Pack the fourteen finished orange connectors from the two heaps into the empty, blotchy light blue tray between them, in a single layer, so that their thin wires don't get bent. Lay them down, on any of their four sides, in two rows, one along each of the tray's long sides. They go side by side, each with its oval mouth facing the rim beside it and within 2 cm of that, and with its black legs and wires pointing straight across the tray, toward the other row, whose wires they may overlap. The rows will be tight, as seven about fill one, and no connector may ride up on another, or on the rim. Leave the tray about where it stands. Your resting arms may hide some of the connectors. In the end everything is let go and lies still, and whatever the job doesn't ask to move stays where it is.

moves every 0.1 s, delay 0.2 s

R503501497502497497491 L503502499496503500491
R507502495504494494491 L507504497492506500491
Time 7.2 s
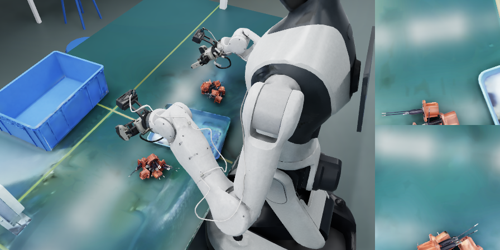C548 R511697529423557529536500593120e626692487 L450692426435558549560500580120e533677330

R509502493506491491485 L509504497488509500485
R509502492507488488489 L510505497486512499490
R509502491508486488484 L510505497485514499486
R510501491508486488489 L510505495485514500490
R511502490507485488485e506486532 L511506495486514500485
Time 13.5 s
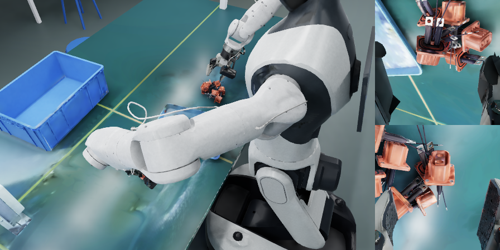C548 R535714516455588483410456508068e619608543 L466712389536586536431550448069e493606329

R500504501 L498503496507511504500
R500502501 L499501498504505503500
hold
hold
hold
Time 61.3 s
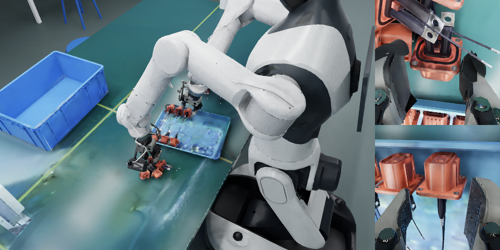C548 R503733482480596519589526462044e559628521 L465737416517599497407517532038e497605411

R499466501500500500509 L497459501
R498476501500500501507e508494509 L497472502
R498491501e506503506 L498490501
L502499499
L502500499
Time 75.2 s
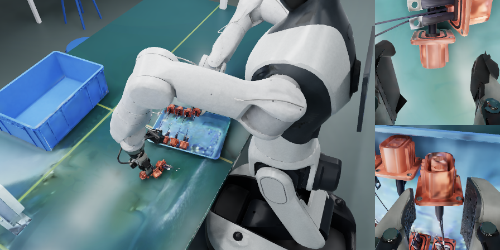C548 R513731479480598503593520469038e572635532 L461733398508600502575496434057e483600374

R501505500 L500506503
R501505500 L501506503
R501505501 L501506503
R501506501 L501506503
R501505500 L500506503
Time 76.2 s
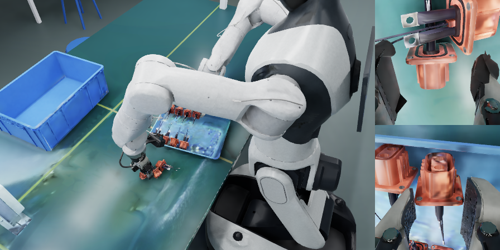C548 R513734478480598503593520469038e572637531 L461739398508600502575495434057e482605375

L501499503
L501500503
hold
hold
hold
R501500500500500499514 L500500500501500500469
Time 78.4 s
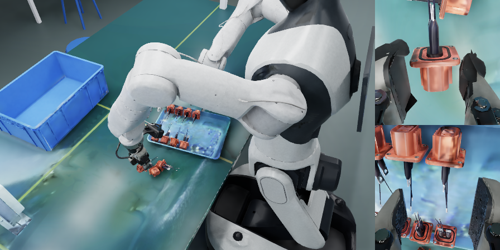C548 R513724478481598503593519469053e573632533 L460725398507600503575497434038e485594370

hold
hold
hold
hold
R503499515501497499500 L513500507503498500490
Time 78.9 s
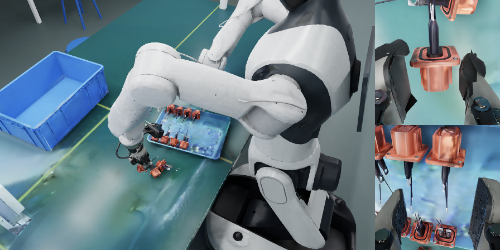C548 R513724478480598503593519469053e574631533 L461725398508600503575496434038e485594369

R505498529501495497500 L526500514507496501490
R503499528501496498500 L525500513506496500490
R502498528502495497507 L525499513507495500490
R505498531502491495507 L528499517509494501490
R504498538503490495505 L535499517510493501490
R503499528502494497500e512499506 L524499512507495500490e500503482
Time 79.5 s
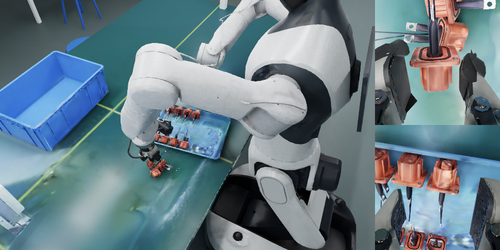C548 R516723491487599503597514481058e579628537 L473725405505599516580506440038e485592364

R503499527501494497505e511500505 L525500511507495499490e500506482
R505499530501491495500 L528500516510494500490
R505498538502490494500 L537500517511494499490
R503498527501493496500 L525500511507495499490
R503499527501494496500 L525501511507495499490
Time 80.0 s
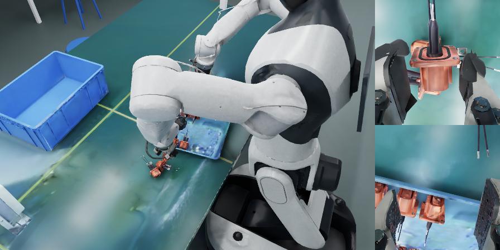C548 R518722505493600503600507496063e584626539 L485725412502595531585515449038e485594357

R505499531501491495500 L528500515509494500490
R505498537501491495500e499482500 L535501515509494498490
R503498526500494496500e494476497 L526501511507496498490e498516490
R503497525502496497500 L521501508505497499490e498514493
R503498522502497499500 L518500509504498499490
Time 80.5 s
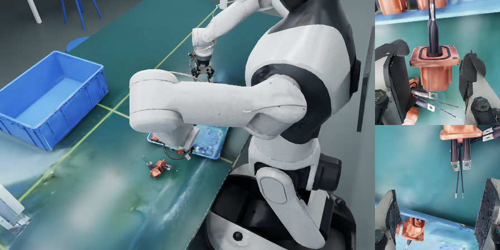C548 R520721520501600503599498511063e587621540 L500725419499589545589521460038e484600354

R504499521501498499500 L518500508503499499490
R503499516e496487497 L514501507
R502499514501499498500e494486496 L512501505501499499490
R501498512 L510500504502499499490
R501499510 L508500503
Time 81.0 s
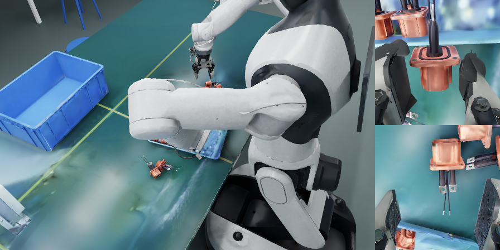C548 R522721527503600503599497514063e585615539 L507725423498587549591522464038e483604354

R502500509500499499500e494488495 L508500504501499500490
R503500509e491485493 L507501504
R501498511 L508501503501499500490
R501499508501499499500 L505501502e500506497
R500500504 L503500500
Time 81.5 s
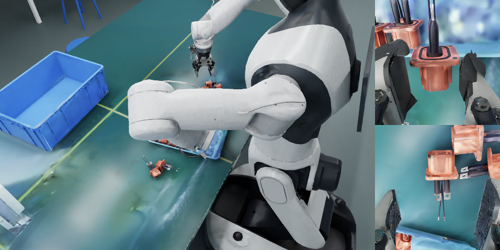C548 R522720531504600504599496516063e583610537 L511725425497586552591523466038e483606355

Re494493496
Re495493496
hold
hold
hold
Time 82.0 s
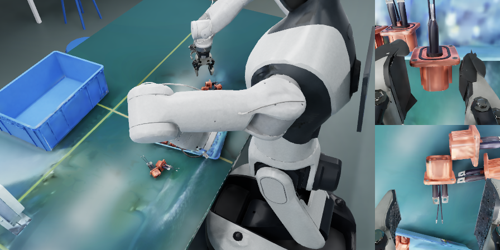C548 R522720532504600504598495517063e581608536 L512725425498586552591523466038e483608354

hold
hold
hold
hold
hold
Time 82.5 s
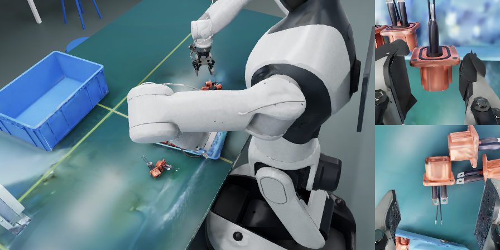C548 R523720532505600504598495517063e581608536 L512725425498586552591523466038e482608354

R502505490500499502500 L499504507
R505510480500498502500 L499507514500500499490
R509518475500497501489e491498495 L498512516
R507523477500497502489e486500493 L498516514
R507524488500497500490 L499517508
R506525495 L500517503500500499490
R503522500 L500514501
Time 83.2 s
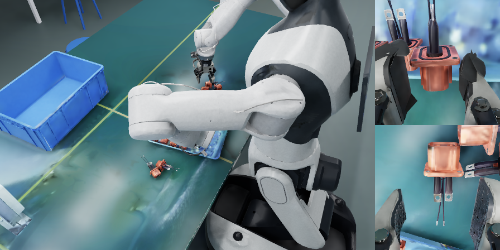C548 R524727524500600504598499520054e578609535 L511730431498586552591522466038e481612359

R503519500 L499512501
R501514500 L499509501
R502511499e492502495 L499507501
R501506499500499500473e494499496 L499503501500500500514
R502502501501499500473 L499501501500500500508
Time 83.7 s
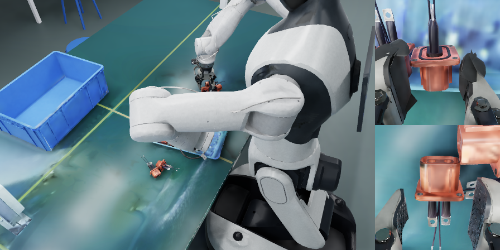C548 R524736523501600504598499521051e575614534 L511736431499586551592521466038e481617362

R500500501501500501482 L499500501500500500505
R501500500500500500485 L499500502
R501500500500500500485 L499500502
R501500501500500500485 Le500503497
Le500503496
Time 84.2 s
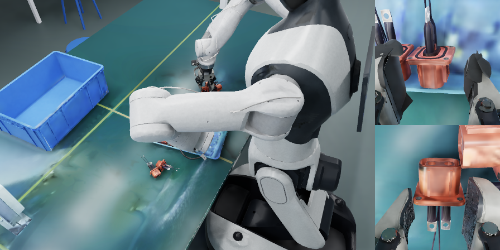C548 R525737523500600504598499521040e574613533 L511737431500586551592521466046e481617362

R500490499 L500493500
R500481499 L500485500
R499467500 L500474499500500500509
R499459500 L500467499500500500509
R498472500 L500478500500500500506
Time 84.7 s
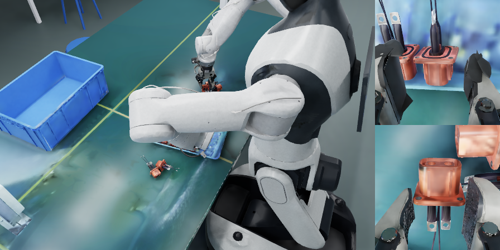C548 R525732523501600504598498521040e575610533 L511733431499586551592521466047e481615360

R498490500e500490497 L501492500
Re497497497 L502500498
L501500498
hold
hold
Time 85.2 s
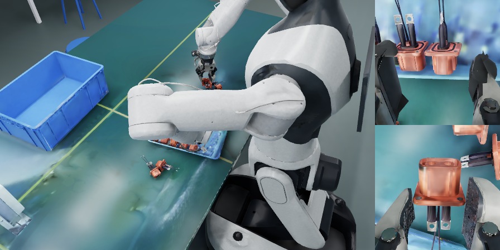C548 R525723523500600505598499521040e578604533 L511726431499586551592521466054e482610357

hold
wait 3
R500500490 L495499495499503502500
R501500481500501501490 L490499491498506503500
R501500472500503502490 L484498487495511505508
R502500469501504502490 L479497485493515507508
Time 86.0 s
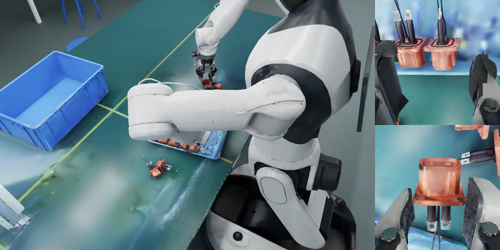C548 R525723521500600505598499520040e577603533 L511726430500586550590522463054e482608357

R502500468501505503490e490496492 L476496485493517508508
R503500469501507503490 L476496485494517508500
R503500473502509504490 L478497485494517507506e504483502
R502500474502510505490 L480497486493517506505e504486503
R503501475501512506490 L481497488494517505500
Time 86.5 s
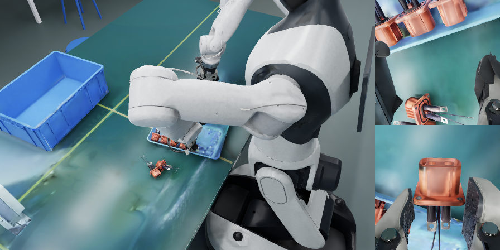C548 R525723505494599508600506507040e574602530 L501724420504592538570525433065e484598358

R503501475501513507490 L481497489494518505500
R504501477501512506490 L482498488494518505500
R505502478501511506490e496513502 L483497490494518504500
R504502480500510505490e497514502 L485498490494518503500
R505502480499508504490 L485498492495519503500
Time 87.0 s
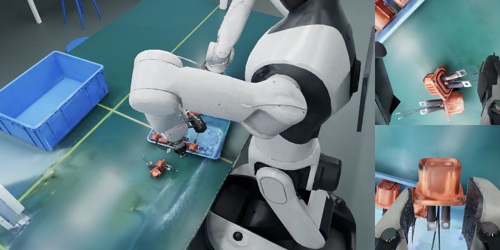C548 R525723495484598513598518486040e571604529 L494723414508596527546521414068e486592362

R502501483500506504490 L486498491495519503500
R503501483500505503490 L486498492495518502500
R503502485499504502490 L488498493495518501500e501497510
R502502486 L488498493495519501500e501498510
R502501488 L490498496496519500500
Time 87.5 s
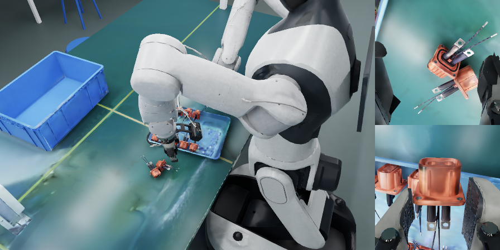C548 R526723486478596516593526473040e568609528 L487722409512598513509512401068e487588369

R501501488 L491499496496518500500
R501501493e499508501 L493500497497510500500
R501501494e500509502 L494500497497511499500
R501501493 L495499496497515499500
R501501494 L495499498498511500500
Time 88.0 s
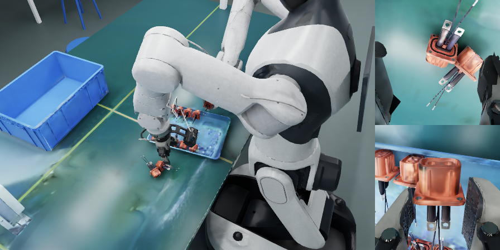C548 R527723482478596515593525473040e566612527 L484722407516599503481506402068e488587375

R501501495 L495499498497512498500
R502501494 L494499497496517497500
R501501493 L493500498497514498500
R501501494 L495500498498510499500
R501501497 L497500499499505499500
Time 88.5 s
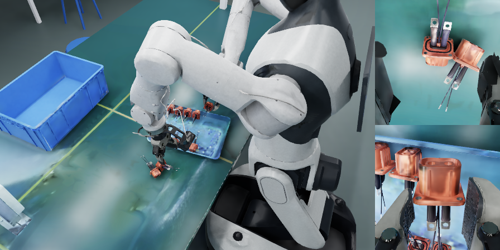C548 R527724479478596515593525473040e565613526 L481721405519598493457502410068e489588381

Re501505502
Re502505503
hold
hold
hold
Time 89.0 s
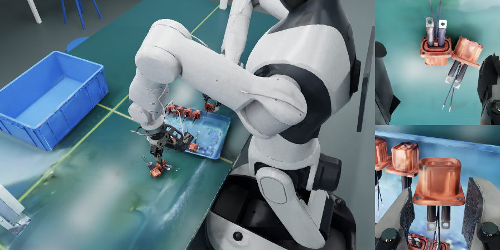C548 R527724478478596515593525472040e564614526 L481721405519598491454501411068e489588383

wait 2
R499501500 L498502501500500500495
R498501499 L496504502500499501495
R496501498 L495505503
R496502497 L496505504499499500500
R497502497 L496505505
R498502497 L496505505499499501500
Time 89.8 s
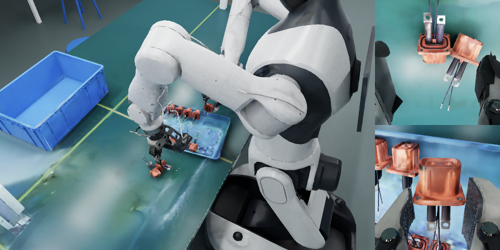C548 R526724478478596515593525473040e564615526 L479722405518598491454500411064e489589384

R499502498 L497503504
R498503498 L498504504500499500495
R497504497501500499490 L497505504500499500495
R497504496e497510498 L498506504
R497504496e499510500 L498506504499499500500
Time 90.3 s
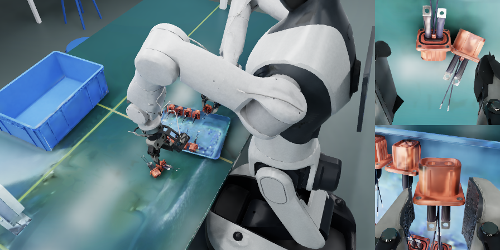C548 R525725477479596516593525473040e563617525 L477725407518598490456499410060e488593386

R497505496 L497506504
R497504498 L498505504499499500500
R498504498 L499505503499499501495
R498505498 L500506502499499501495
R498506498 L500507502
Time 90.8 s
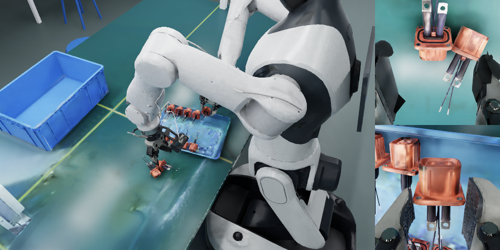C548 R524727475479596516593525473040e562619524 L476728407518598488457497410059e487595388

R498506498 L500507502500499500500
R499505499 L500506502
R499505499 L501506502
R499506500 L501507502
R499506499 L502507501500499500500
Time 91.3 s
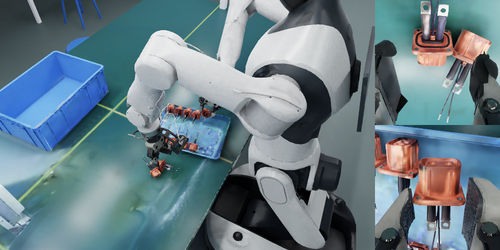C548 R523730475479596516593525473040e561621523 L476731407517598487458496409055e487598389

R500506499 L502507501
R500506499 L502507501
R500506500 L502507501
R499506500 L502507501
R499504500 L501504501
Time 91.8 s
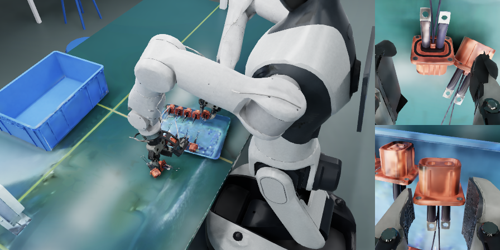C548 R523733475479596516593525473040e560623523 L476735407517598487458495409055e486601389

R499504499 L501504502
R499504499 L501506502
R500504499 L502505501
R500503500e501506501 L502504501
R500503500 L502504502
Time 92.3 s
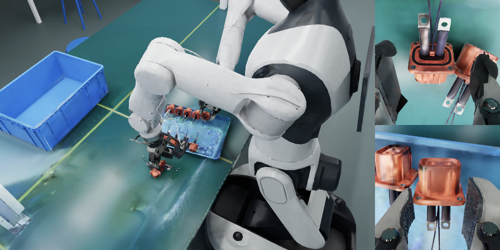C548 R523734475479596516593525473040e560624522 L477737407517598487458495409055e486603390

R500502500 L501503502
L501501502
L500500502
L501500502
L501500502
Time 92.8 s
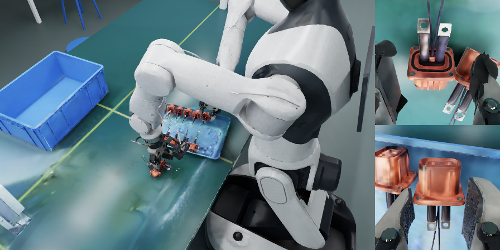C548 R523735475479596516593525473040e560626522 L477738407517598487458495409055e486604390

L501500502
R500500500501500499514 L501500501500500500471
L500500501500500500471
L500500500500500500481
R500501500500500500493 L500500500500500500487
R500501500500500500491 L500500500500500500487
R500500500500500500493 L500500500500500500487
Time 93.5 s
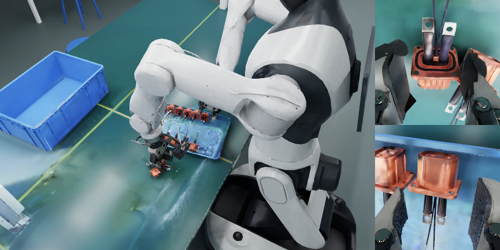C548 R523735475480596517593524473051e560626522 L477738407517598487458496409039e486604390

hold
hold
hold
R501493500 L499490501
R501485500 L498481501
R499473500500500500509 L496468502
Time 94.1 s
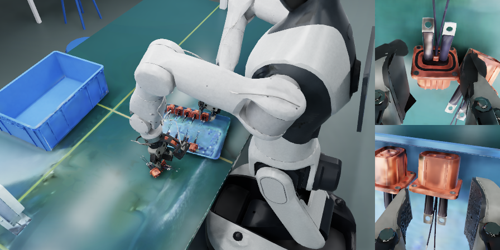C548 R523735475480596517593524473044e560625522 L477738407517598487458496409039e486603390

R497465501500500501510 L495460502
R496476501500500502507 L495473502
R496491501e505499505 L497490500
R498499500e503504503 L501499497
L501500498
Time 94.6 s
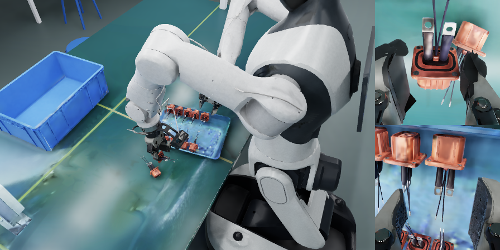C548 R523724475480596517593524473052e562619524 L476725409517598488458496409039e488594388

hold
R498499501
R498499501
hold
hold
hold
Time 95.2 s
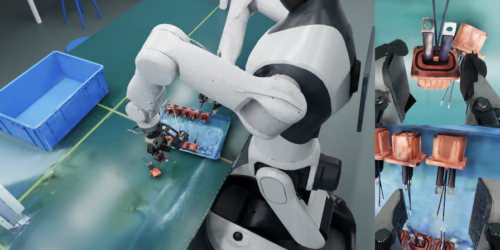C548 R523724475479596517593525473052e563619525 L476725408517598488458496409039e488593388

hold
R501499512500495499500 L508499503500498501490
R501498524501490498500 L516499506500497501490
R502496534502487498508 L524499511501495501490
R502496536503484498508 L527500513501492503490
R501497526502489499505 L520500509500495502490
R501497525502489498505e518493512 L521499509501492502490
R502497530502483497500e522492513 L523499512502486504490
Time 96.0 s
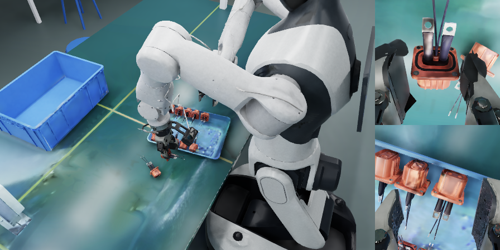C548 R523723487479597515597522494059e571614531 L485725411515598489468494405039e489591387

R502496535503482498506 L529499512502483504490
R501496534503482498500 L526499512502482505490
R501497530503482498500 L525499511502482504490
R501497530503482498500 L524499510503483504490
R502497527502482498500 L523500510503483504490e495507491
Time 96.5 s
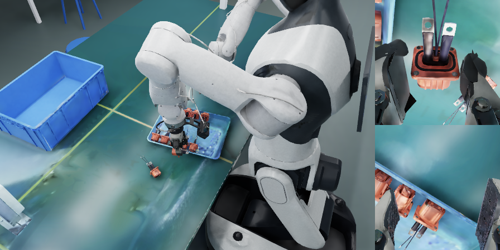C548 R524722501479597512595517526066e580609536 L496725415508600495497495400039e488591385

R501497526503482499500e515493505 L523500509503482503490e495508492
R501497524503482499500 L521500510504482502490
R502498522502482498500 L519500508504482503490
R502497521503482498500 L518500508505482503490
R501497520503481499500 L518500507505482502490
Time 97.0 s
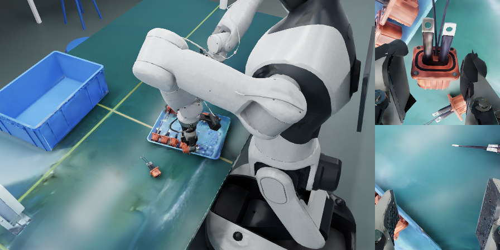C548 R525721513478597509580513558066e586605537 L506725419501600502531501405039e487594383

R500498517503481499500 L516499507505482502490
R501498518503481498500 L516499506505482501490
R501498515503481498500 L515500506505482501490e493517491
R501498516503481499500e501493498 L514500506505481501490e493520491
R501498513503480499500e502495499 L515500506506481500490
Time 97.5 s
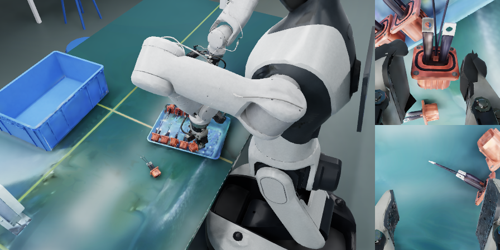C548 R526720522478597505552507585066e586598535 L513725423493599510564512424039e485599381

R501499513503481499500 L513500505506482500490
R501499511503481499500 L512500504506482500490
R501499511503481499500 L511500505507482500490
R501499507502489500500 L508500503504489499490
R501499506501489500500 L507500502503490499490
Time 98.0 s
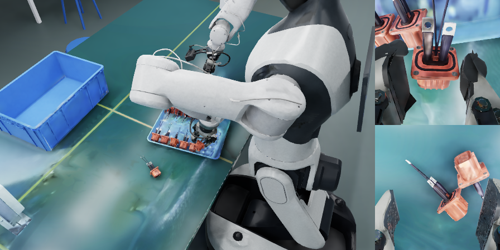C548 R526719527478597502522503597066e586596534 L518725425487598517583520449039e482607378

R501499505501484499500 L506499504505487500490
R501499507502489499500 L507500502504491499490
R501499506502488500500e502500501 L507500502503492499490e498514493
R501499505502483500500e502500501 L505500504504490499490e498516493
R501499506502485500500 L507500504504493499490
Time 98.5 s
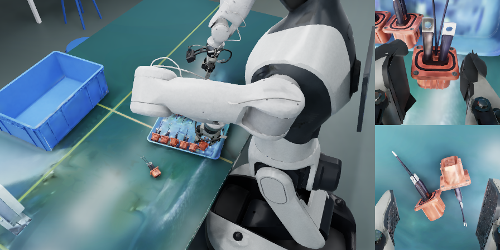C548 R526719530477597500500500600066e585594533 L521725426484597520592522467039e481612376

R501499506502487500500 L506500503503496500490
R501500503501493500500 L504499503
L503499503
L501499503
L501500502
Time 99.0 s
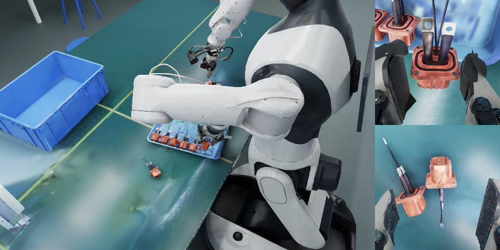C548 R527719532477597498479497598066e585594533 L523725427482596523594523476039e481617375

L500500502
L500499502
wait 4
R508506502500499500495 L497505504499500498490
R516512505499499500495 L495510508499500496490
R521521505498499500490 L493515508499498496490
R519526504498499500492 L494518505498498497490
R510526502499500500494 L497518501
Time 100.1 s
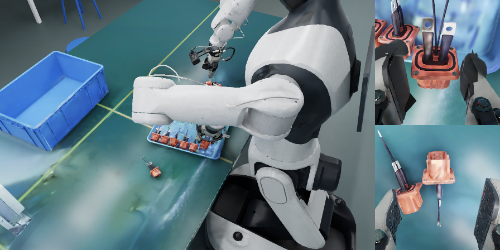C548 R531723533476597497477497597060e586596534 L523728430487597523595519476039e481619375

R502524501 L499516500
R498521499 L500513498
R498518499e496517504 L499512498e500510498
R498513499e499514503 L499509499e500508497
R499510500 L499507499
